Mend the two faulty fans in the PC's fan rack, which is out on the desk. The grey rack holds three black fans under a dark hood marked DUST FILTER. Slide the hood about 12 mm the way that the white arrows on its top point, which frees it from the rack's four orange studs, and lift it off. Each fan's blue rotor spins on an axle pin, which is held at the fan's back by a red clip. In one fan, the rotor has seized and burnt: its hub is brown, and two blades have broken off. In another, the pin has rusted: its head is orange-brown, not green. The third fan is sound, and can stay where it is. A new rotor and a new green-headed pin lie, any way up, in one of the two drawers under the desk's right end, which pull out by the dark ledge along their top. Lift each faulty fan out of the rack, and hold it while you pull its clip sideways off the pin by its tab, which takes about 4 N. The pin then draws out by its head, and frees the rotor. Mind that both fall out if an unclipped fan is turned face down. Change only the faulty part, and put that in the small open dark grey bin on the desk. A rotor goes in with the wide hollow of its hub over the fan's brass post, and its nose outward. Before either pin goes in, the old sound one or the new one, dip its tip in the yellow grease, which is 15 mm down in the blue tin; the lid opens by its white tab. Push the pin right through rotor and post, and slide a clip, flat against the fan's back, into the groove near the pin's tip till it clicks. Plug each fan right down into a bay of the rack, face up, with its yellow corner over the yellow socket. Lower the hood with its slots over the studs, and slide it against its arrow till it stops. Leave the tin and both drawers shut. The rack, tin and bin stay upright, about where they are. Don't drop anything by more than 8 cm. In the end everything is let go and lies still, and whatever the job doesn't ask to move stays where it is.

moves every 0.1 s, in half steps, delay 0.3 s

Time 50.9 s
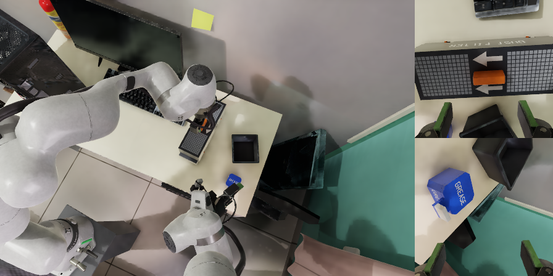C573 R529766276563558551534420549085e503627188 L496752342502600498547501588074e400644282

R477550507518480502500 L501494511505498504500
R486548510510490501500 L499494510505498504500
R490540514506494502500 L499494510505498504500
R489526515505496504500 L500494506
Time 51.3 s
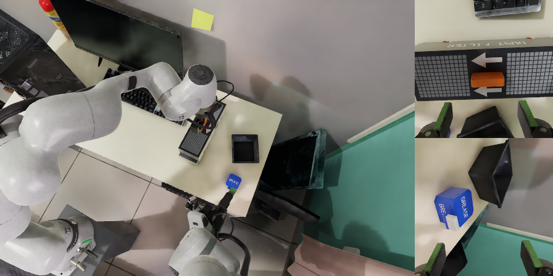C573 R524769275552544573523410538085e501628192 L497753342502600498546501589074e401645283

R487512515505496504500 L499496504
R488504513505496504500
R489498509505496504500
R489498507505498504500
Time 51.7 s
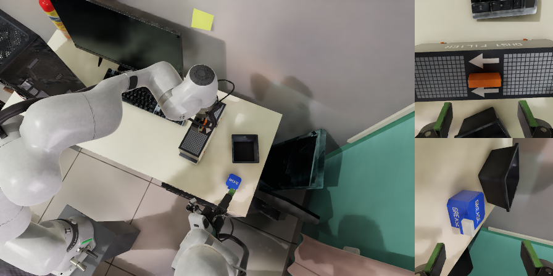C573 R524775275551543574522410537085e500631200 L497753343501600500545500589074e401645283

R489498507505498504500
R490498505
R492500504
R496500501
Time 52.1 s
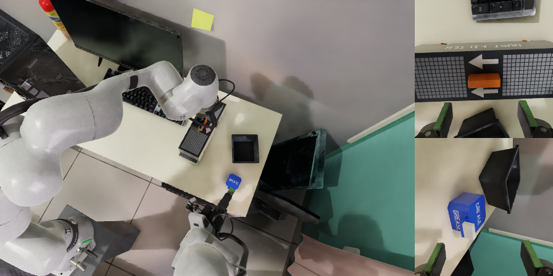C573 R524775276550543575523410537085e500632200 L497752344500600500545500589074e402645283

hold
hold
hold
R505512506 L498516499
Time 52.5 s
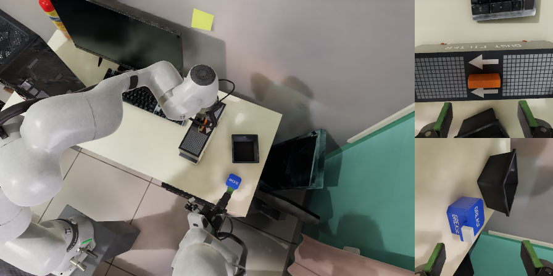C573 R523774277549543576523409535085e500632201 L497752344500600500545500589074e402645283

R507520511 L496532501
R511528518 L493552502
R514534523 L493568502
R521528527 L500574500
R527520529 L503572499
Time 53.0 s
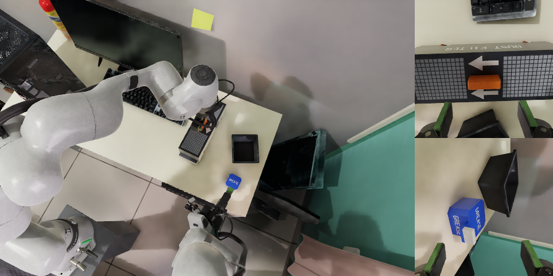C573 R523776277549542576523409535085e500633203 L496754344499600500545501589074e402646283

R531512528 L505558497
R533504527 L505542497
R534502525 L505524497
R534500525 L503512499
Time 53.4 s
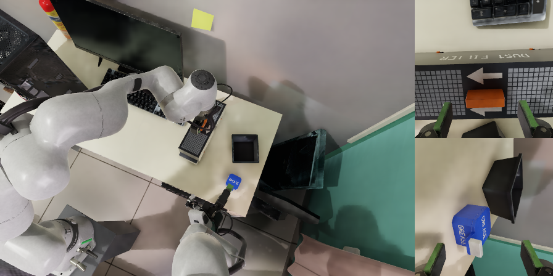C573 R523779281548542577523409535085e499635207 L495763344498600499545502589074e403649286

R528496517 L503506499
R524490512 L503506499
R520484504 L503506499
R516478501 L503506499
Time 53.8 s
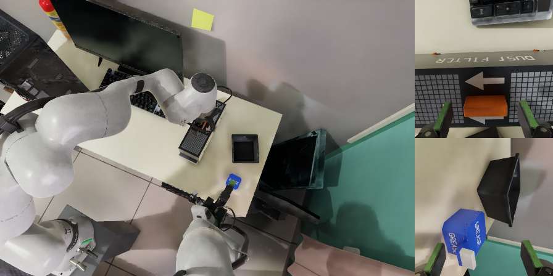C573 R526779285549541577523409534085e500637209 L495766344498600499545502589074e404650287

R515472498 L501506498
R515466498 L499504497
R516468497 L497502497
R516470497 L496498499
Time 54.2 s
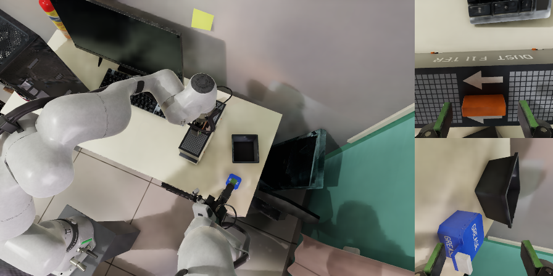C573 R526779286549541577524409534085e501636209 L496767344500600499545501589074e404650287

R516474495495500496500 L496496499
R517476493495500496500 L498494499
R518478491493500496500 L498494499
R518478491493500496500 L498494499
